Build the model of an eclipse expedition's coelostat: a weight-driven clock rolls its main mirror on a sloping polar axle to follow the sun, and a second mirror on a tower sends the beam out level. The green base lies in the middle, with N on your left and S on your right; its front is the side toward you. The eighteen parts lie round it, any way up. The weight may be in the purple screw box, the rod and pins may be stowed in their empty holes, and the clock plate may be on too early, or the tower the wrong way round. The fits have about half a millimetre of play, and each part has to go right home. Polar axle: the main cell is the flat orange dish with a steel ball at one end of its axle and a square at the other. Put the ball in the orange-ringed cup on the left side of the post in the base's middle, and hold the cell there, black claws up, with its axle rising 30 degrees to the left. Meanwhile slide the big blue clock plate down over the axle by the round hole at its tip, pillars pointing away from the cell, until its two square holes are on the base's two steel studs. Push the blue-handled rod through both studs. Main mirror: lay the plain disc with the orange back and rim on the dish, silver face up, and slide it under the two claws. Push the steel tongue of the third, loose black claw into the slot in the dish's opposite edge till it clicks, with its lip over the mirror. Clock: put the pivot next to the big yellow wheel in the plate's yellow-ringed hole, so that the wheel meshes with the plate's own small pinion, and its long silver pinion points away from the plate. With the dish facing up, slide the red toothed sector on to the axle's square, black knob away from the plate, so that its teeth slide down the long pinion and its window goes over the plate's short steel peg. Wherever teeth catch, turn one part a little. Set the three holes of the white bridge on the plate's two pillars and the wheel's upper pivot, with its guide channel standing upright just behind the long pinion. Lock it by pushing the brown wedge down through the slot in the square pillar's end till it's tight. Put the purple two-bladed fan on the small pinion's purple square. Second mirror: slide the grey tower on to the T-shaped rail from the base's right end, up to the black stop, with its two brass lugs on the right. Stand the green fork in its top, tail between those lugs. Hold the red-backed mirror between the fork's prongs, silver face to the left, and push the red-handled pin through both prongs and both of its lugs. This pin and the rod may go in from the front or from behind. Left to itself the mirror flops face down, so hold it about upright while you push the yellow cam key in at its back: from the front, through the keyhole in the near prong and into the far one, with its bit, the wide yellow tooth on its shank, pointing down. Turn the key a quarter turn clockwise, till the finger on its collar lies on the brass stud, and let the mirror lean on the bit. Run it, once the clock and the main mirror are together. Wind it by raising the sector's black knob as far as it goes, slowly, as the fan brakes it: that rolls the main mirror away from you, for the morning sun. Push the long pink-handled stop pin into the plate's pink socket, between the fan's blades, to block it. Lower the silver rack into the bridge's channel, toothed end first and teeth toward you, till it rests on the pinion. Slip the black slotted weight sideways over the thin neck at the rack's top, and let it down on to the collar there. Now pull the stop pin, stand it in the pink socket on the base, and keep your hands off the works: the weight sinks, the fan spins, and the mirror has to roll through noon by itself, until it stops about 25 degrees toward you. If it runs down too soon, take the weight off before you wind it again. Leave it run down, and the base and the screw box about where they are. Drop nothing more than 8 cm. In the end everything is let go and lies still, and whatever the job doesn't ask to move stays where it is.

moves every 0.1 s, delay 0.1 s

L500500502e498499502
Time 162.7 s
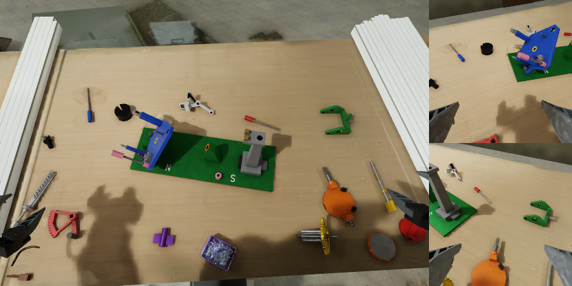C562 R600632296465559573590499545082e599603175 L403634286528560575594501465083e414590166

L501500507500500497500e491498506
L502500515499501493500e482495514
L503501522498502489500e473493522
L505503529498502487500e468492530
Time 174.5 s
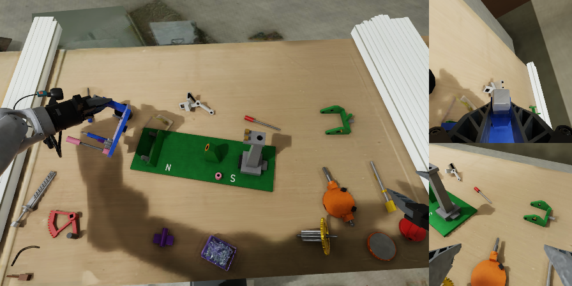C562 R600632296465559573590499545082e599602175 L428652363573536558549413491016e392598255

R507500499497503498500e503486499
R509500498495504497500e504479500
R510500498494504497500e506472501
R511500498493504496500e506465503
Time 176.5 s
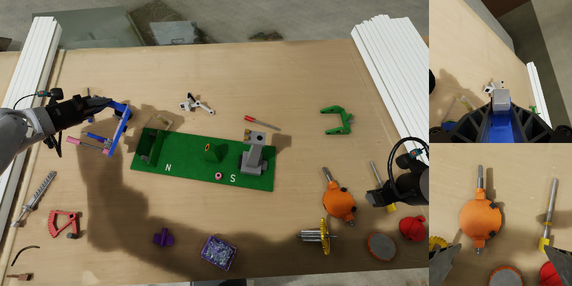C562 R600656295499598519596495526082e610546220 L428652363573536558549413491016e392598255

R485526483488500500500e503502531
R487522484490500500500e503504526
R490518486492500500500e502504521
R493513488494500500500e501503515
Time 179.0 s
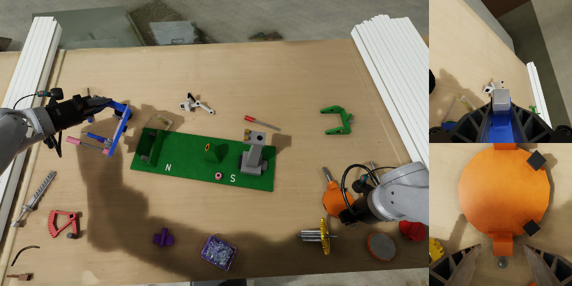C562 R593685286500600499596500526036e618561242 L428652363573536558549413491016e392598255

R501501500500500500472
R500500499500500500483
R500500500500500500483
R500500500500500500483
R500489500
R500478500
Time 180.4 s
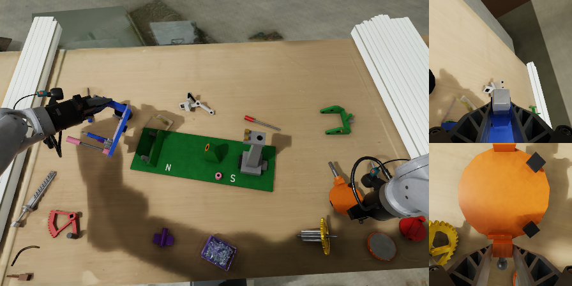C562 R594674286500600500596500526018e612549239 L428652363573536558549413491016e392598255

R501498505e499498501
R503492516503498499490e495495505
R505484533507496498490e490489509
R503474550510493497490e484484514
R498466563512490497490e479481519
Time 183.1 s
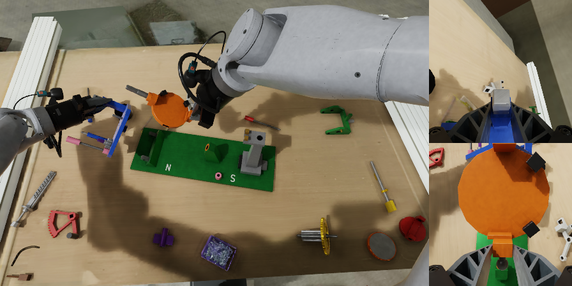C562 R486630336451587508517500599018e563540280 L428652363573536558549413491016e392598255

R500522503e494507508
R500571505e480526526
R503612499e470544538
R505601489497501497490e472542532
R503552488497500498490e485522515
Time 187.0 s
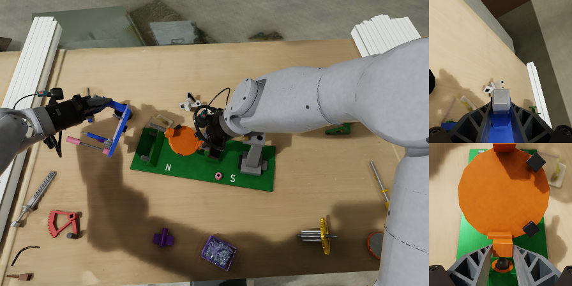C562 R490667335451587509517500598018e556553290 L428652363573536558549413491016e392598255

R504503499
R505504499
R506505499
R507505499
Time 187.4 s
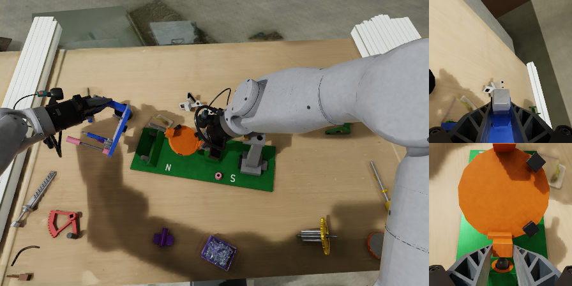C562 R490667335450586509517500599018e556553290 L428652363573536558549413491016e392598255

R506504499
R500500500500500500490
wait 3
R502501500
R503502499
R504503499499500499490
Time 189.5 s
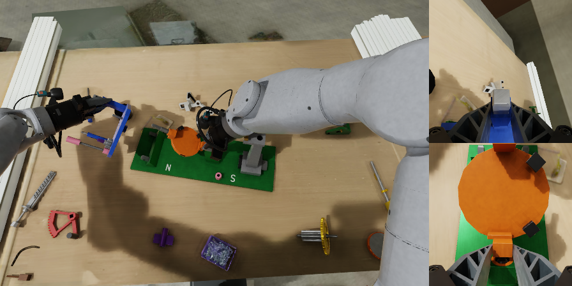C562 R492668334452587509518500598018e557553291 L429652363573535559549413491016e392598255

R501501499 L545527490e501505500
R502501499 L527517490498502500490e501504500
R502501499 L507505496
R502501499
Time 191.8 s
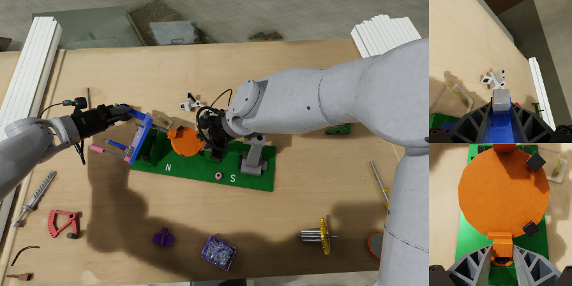C562 R492668334452587508517500598018e556553291 L441660360573536558550414492016e392599255

L502501500
L503501500
L504501500
L504501500
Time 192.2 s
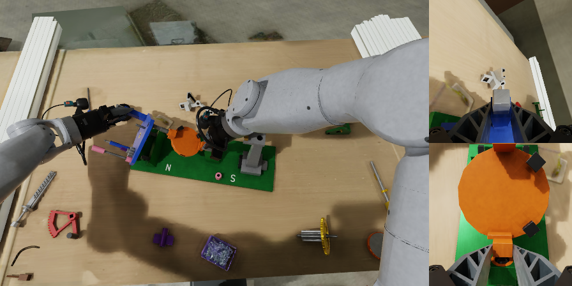C562 R492668334452587508517500598018e556553291 L442660360573537558550414492016e392600255

L503501501
L503501501
L504502500
L504502500
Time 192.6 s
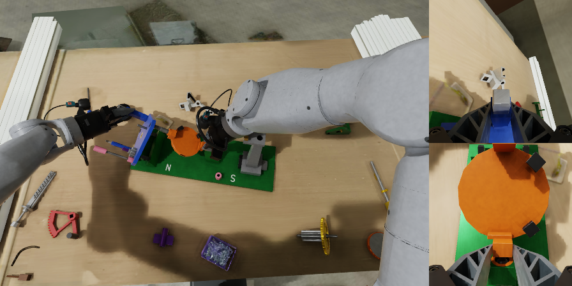C562 R492668334452587508517500598018e556553291 L443661360573536558550414492016e392600255

L504502500
L504502500
L505502500
L505502500
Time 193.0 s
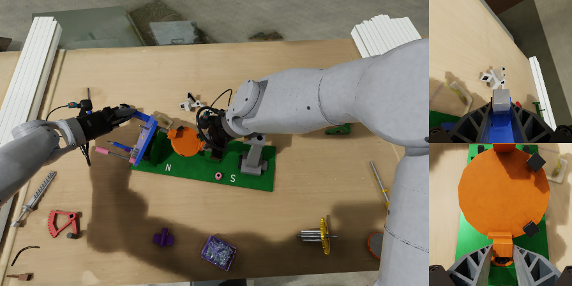C562 R492668334452587508517500598018e556553291 L444661360573536558550414492016e392600255

L504502500
L504502499
L504503499
L504503499
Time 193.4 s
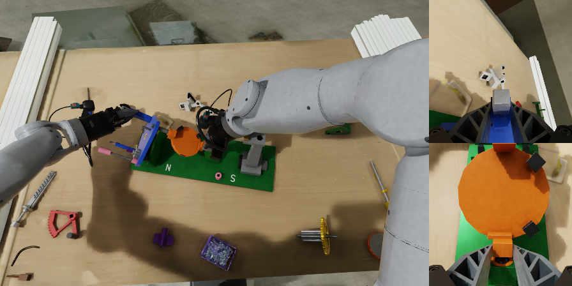C562 R492668334452587508517500598018e556553291 L445662360573536558550414491016e392600255

L504503500
L505502500
L505502499
L504503499
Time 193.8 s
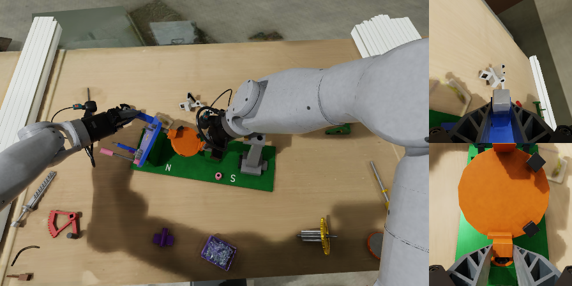C562 R492668334452587508517500598018e556553291 L447663359573536558550414491016e392601255

L504503499
L504503500
L504503499
L505504499
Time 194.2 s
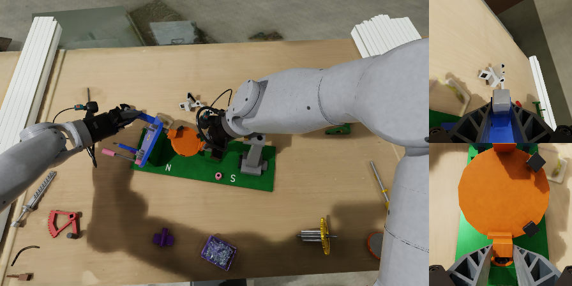C562 R492668335452587508517500598018e556553291 L447663359573536558550414491016e392601255

L506504499
L500500500
hold
hold
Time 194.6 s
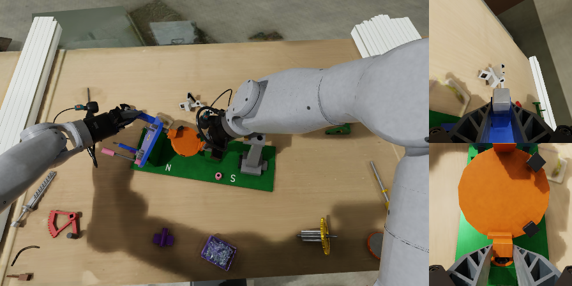C562 R492668335452587508517500598018e556553291 L447663360573536558550414492016e392601255

hold
L502501500
L503502500
L504503499
L504503499
L500500500
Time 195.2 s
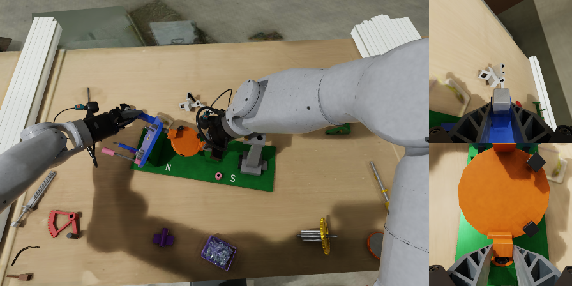C562 R492668334452587508517500598018e556553291 L447663360573536558550414491016e392601255

hold
hold
hold
hold
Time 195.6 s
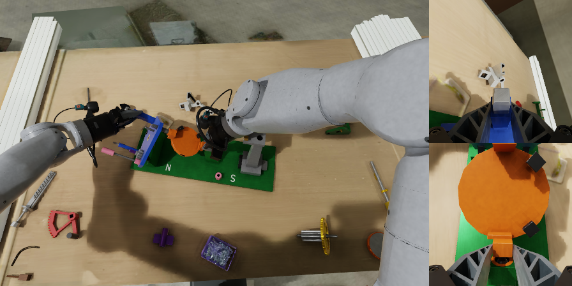C562 R492668334452587508517500598018e556553291 L447663360573536558550414491016e392601255

L499500500501499500490
L498500500
L497500499
L497500500
L498500500
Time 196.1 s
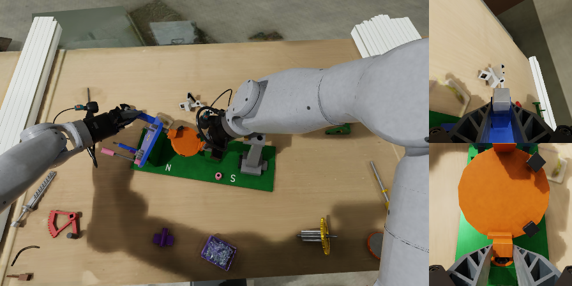C562 R492668334452587508517500598018e556553291 L447663360573536559550414491016e392601255

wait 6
L501501500
L502502500
L503502499
L504503499
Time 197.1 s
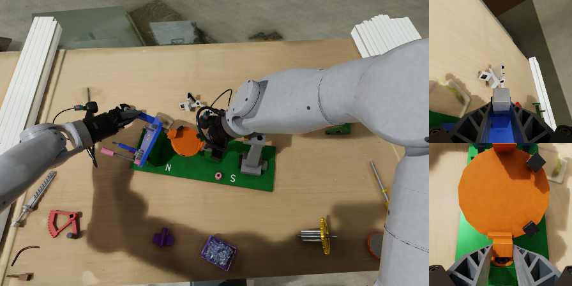C562 R492668334452587508517500598018e556553291 L447663360572535559550414491016e392601255

L505503498
L505504498
L506504498
L500500500
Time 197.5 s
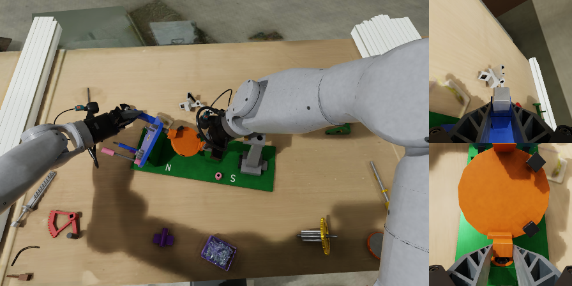C562 R492668334452587508517500598018e556553291 L448663360572535560550414491016e392601255

hold
hold
hold
hold
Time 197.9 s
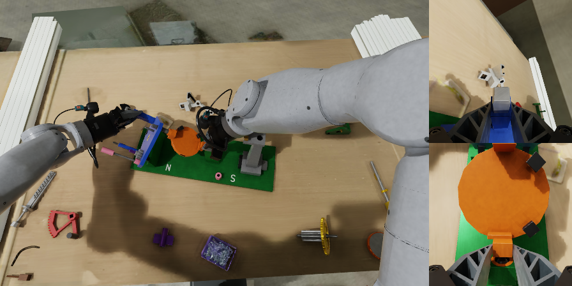C562 R492668334452587508517500598018e556553291 L447663360572535559550414491016e392601255

L500500500501499500490
L498499500
L497498500
L498499500
hold
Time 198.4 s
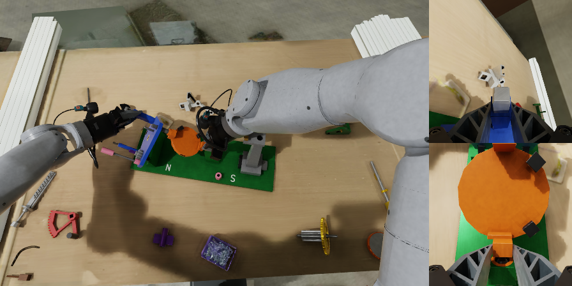C562 R492668334452587508517500598018e556553291 L447663360572535560550414491016e392601255

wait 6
L501500500
L502501500
L503501499
L504502499
L505503499
L505503499
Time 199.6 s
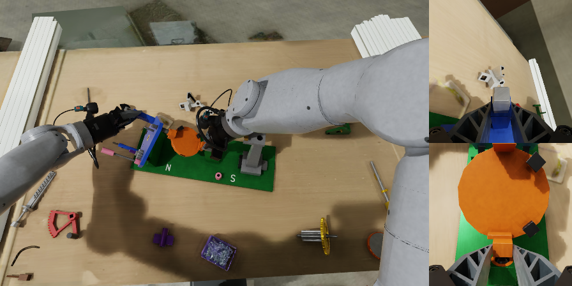C562 R492668334452587508517500598018e556553291 L447663360572535561550414491016e392601254

L505503499
L506504498
L507504498
L500500500500500500490
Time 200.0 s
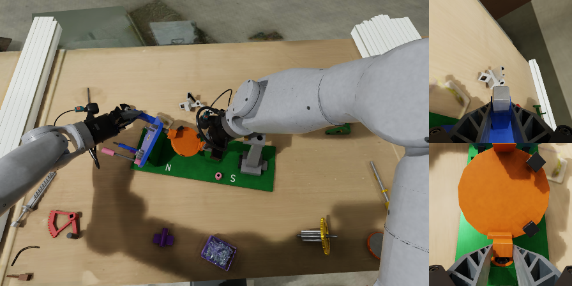C562 R492668334452587508517500598018e556553291 L448663360571534561550414491016e392601254

hold
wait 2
L500501500
L498501500
L497501500501500500490
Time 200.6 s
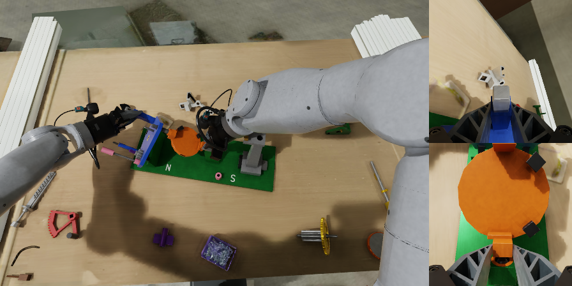C562 R492668334452587508517500598018e556553291 L447663360571534561549414491016e392601254

L497501500
hold
hold
hold
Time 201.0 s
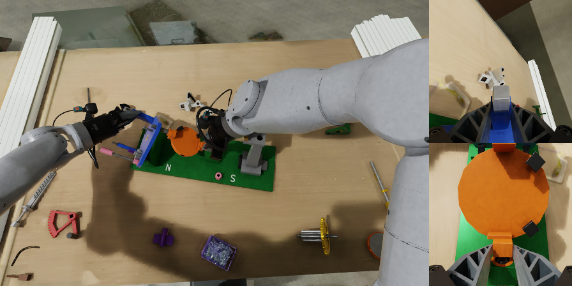C562 R492668334452587508517500598018e556553291 L447663360571534561549414490016e392601254

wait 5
L502501499
L503502499
L504503499
L504503498
L506504498
L507504497
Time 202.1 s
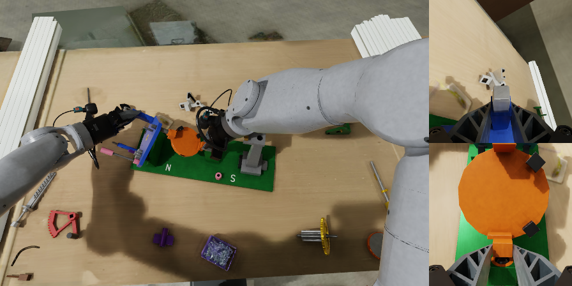C562 R492668334452587508517500598018e556553291 L446663360571534562550414490016e392601254

L508504497
L500500500500500500490
hold
hold
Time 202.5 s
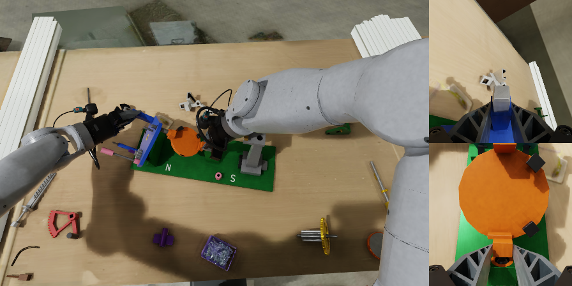C562 R492668335452587508517500598018e556553291 L446664360570534563550414490016e392601254

hold
L501499499
L501498498
L501497497499501500490
L501497498
L501497499
L501497500
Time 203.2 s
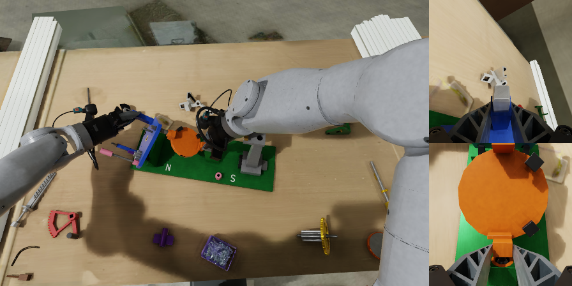C562 R492668334452587508517500599018e556553291 L446664359571535562551414490016e391601254

L501497500
L501497500
L501497500
L501497500
L501497500
L501497500
L501498500
L502499500
L504500500
L505500500
L504500500
L505501500
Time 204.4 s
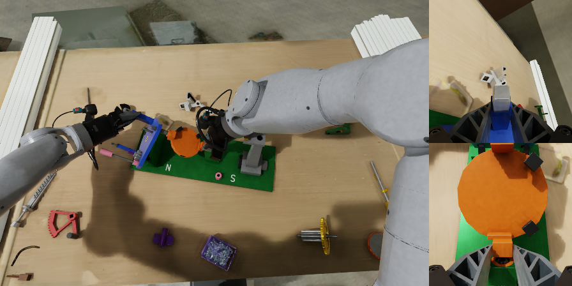C562 R492668334452587508517500599018e556553291 L446663359571535562551414490016e391601253

L506502499
L507502499
L507502499
L508503498
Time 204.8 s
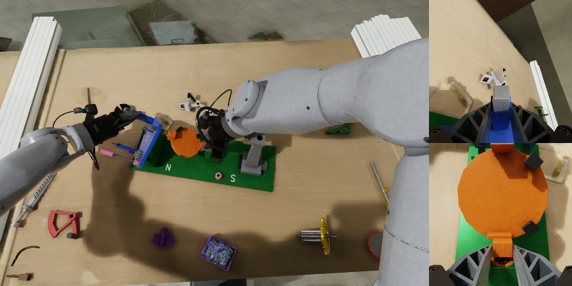C562 R492668334452587508517500599018e556553291 L446663359570534562551415490016e391601253

L500500500500500500490
hold
hold
hold
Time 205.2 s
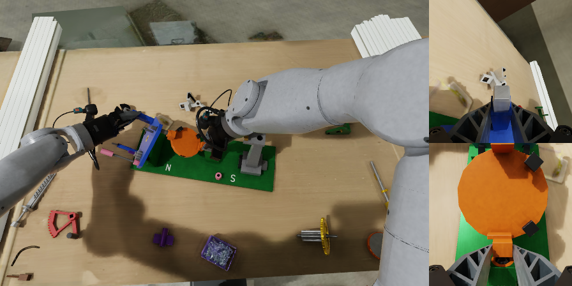C562 R492668334452587508517500599018e556553291 L446663359570534563551415490016e391601253

hold
L501500501
L501499503499500498490
L501499503
L501499502
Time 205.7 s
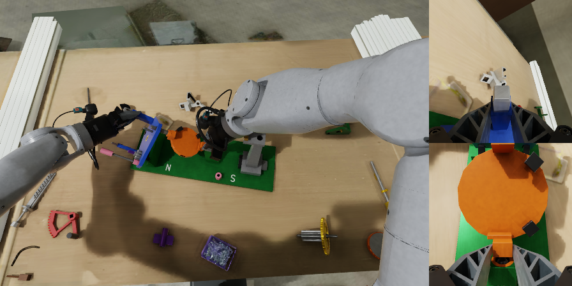C562 R492668334452587508517500599018e556553291 L446663360570534562550414491016e391601254

L502499501
L502498501
L501499501
L501499501
L502499501
L502499501
L501499501
L501499501
L502499501
L502499501
L501499501
L501499500
L502499500
L502499501
L503499500
L504500500
L505501500
L506501499
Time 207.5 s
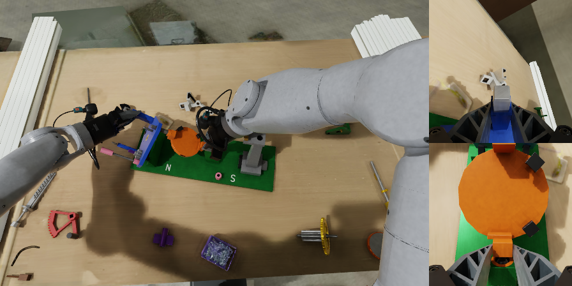C562 R492668334452587508517500598018e556553291 L446663360570534562550414491016e392601254

L507502499
L508503498
L507503498
L500500500500500500490
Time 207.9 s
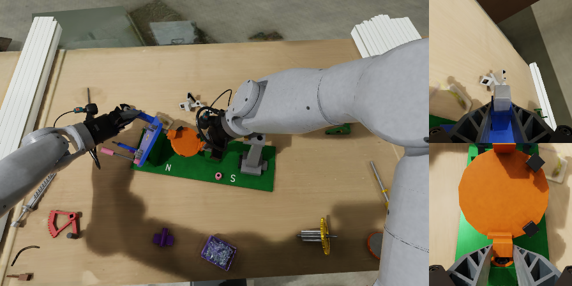C562 R492668334452587508517500598018e556553291 L447663360570534563550414491016e392601254

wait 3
L501500498
L501499497
L500498496499501499490
L500498497
L501498498
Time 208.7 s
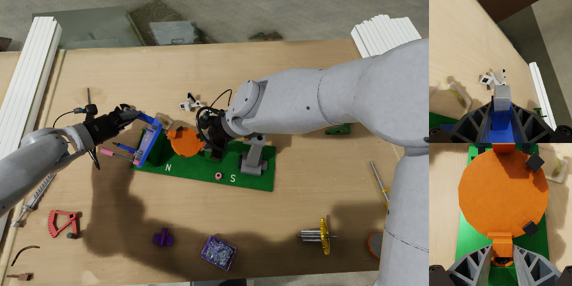C562 R492668334452587508517500599018e556553291 L446663360570534563550414491016e391601253

L501498499
L501498499
L501498499
L501498499
hold
